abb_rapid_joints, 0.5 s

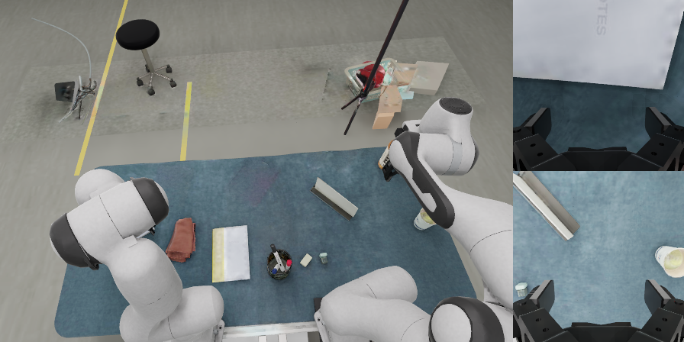R joints 18 -37 -40 -139 -24 108 -55, 351 -449 335, 0 0 -100, 2 -100 0, 81. L joints 9 15 24 -147 -10 148 -37, 319 474 28, -19 -11 -98, 55 -84 -1, 85. Camera -108 28 1192, 52 -2 -85, -7 -100 -2
T_ROB_R: MoveAbsJ [17.6,-36.7,-40.1,-138.7,-24.0,107.5,-54.7], vmax, fine, tool0;
T_ROB_R: g_MoveTo 80.9;
T_ROB_L: MoveAbsJ [8.8,14.7,23.8,-147.0,-10.0,147.7,-36.6], vmax, fine, tool0;
T_ROB_L: g_MoveTo 84.9;

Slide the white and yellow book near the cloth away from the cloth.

T_ROB_R: g_MoveTo 81.1;
T_ROB_L: MoveAbsJ [11.0,16.7,21.1,-147.3,-11.7,152.2,-31.6], vmax, fine, tool0;
T_ROB_L: g_MoveTo 85.0;
